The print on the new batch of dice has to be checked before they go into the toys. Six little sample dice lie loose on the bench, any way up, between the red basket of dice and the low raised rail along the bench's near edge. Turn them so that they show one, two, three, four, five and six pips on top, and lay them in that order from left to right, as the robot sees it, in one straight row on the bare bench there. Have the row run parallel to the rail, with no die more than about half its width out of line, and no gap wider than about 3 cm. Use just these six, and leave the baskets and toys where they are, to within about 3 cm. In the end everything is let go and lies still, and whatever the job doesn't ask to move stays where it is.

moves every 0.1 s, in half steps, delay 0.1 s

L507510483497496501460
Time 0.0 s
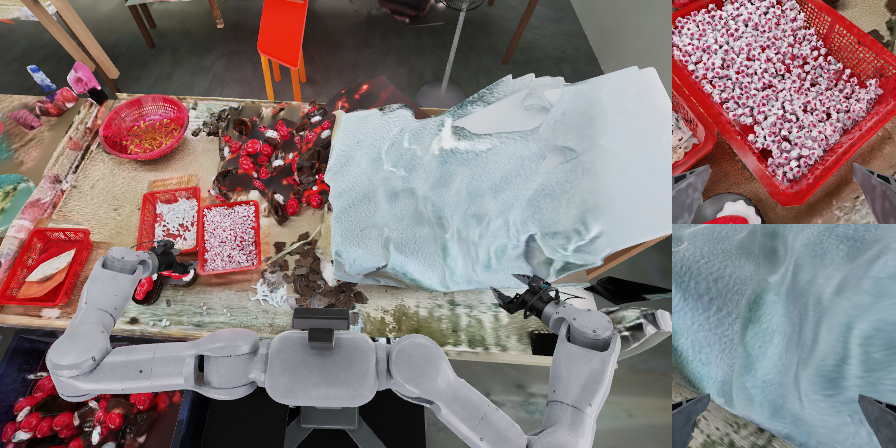C560 R625740341463559572589499546078e602694233 L379772374533581549584498446079e378683277

L512518466496490500460
L525538430493482501460
L534552404490476504475
L544562386486474503488
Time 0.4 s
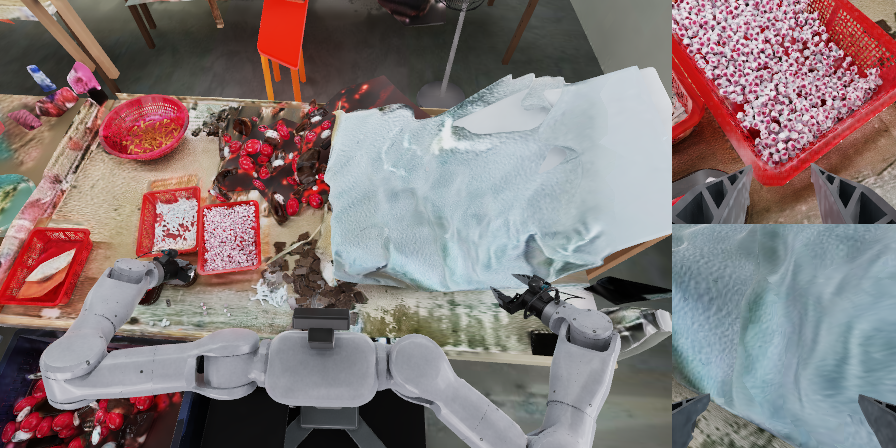C560 R625740341463559572589499546078e602694233 L382778366527582550590498455027e380677273

L545560387488472502500
L546560385490472502500
L546560385490472502500
L545560387490472502500
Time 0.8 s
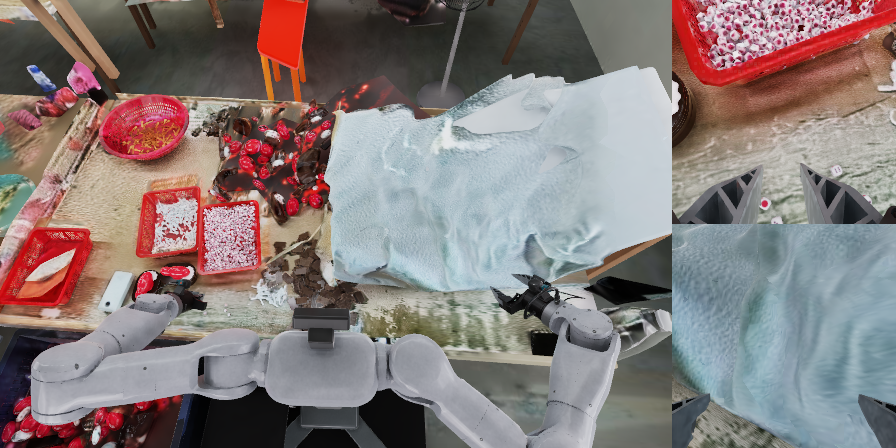C560 R625740341463559572589499546078e602694233 L390790344513586549597499475020e383670269

L546558391491472501500
L538544416494478500500
L527532440496486500500
L514516471498494499500
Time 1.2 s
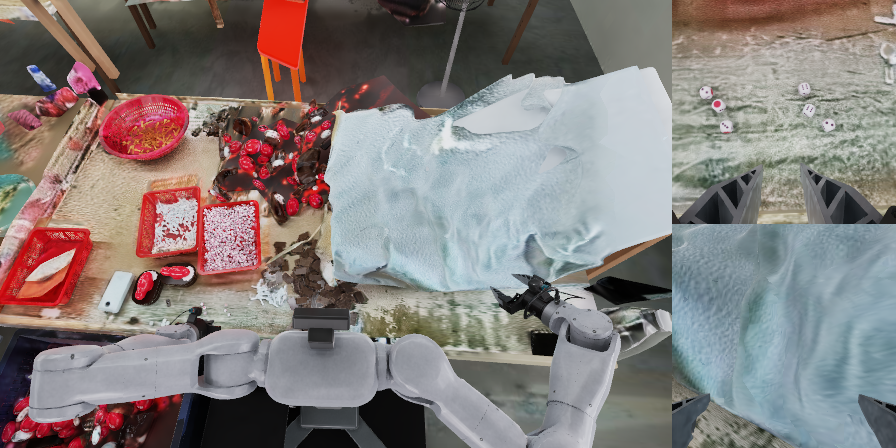C560 R625740341463559572589499546078e602694233 L397800325503588547600500493020e384669269

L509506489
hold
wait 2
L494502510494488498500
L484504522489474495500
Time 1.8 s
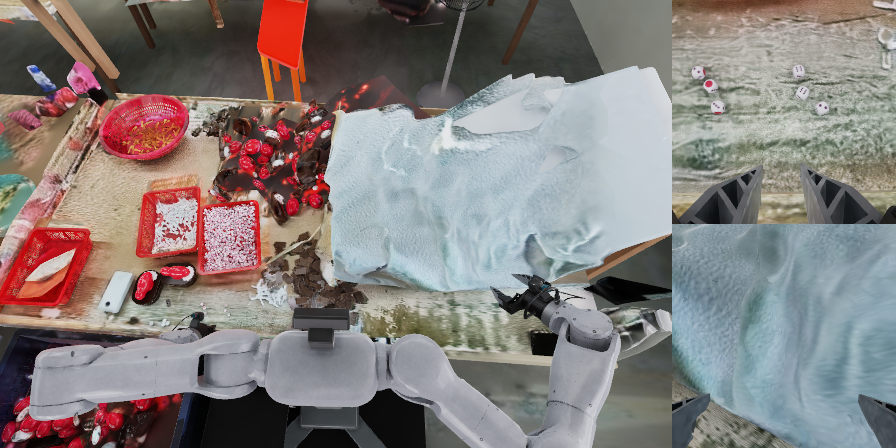C560 R625740341463559572589499546078e602694233 L398801323502589546600499496020e383671269

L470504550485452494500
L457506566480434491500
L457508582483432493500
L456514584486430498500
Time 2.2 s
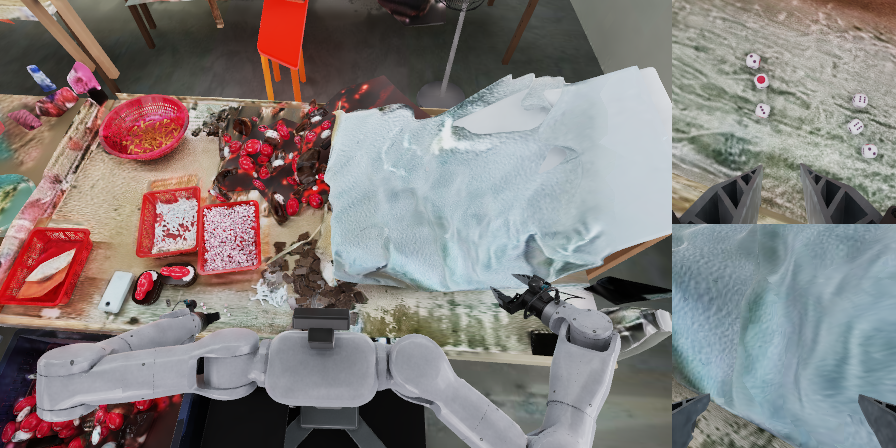C560 R625740341463559572589499546078e602694233 L391804330492595530593497537020e381677270

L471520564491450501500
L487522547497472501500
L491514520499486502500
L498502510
